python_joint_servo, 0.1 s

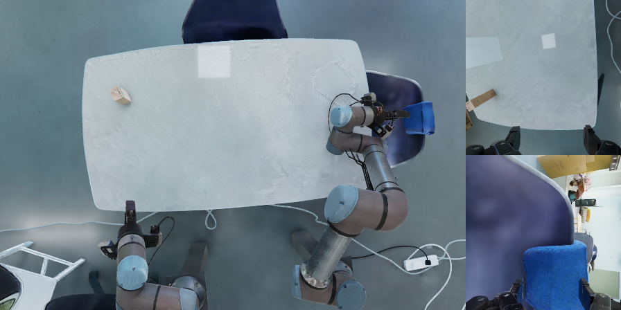R joints 72 -39 94 -179 -153 143, 634 -625 812, -6 -92 -38, 0 -38 93, 66. L joints 74 -123 126 -115 -71 -91, 396 424 1052, 43 22 -88, -90 23 -38, 75. Camera 546 82 2284, 0 -2 -100, -10 -99 2
right.servo_j([1.254, -0.673, 1.640, -3.117, -2.678, 2.501])
right.gripper.move(0.066)
left.servo_j([1.299, -2.140, 2.199, -2.011, -1.243, -1.580])
left.gripper.move(0.075)

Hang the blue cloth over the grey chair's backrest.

right.servo_j([1.260, -0.678, 1.644, -3.108, -2.681, 2.510])
